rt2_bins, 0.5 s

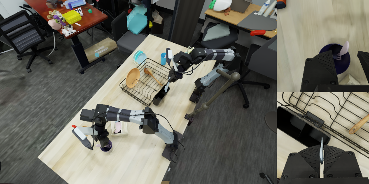R 227 -89 210, 42 31 -86, 46 -88 -9, 5. L 385 517 160, -7 51 -86, 97 -18 -18, 47. Camera 63 583 1060, 29 -46 -84, -85 -53 0

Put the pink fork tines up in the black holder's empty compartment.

0 128 124 116 132 128 127 255 127 136 113 126 129 128 124
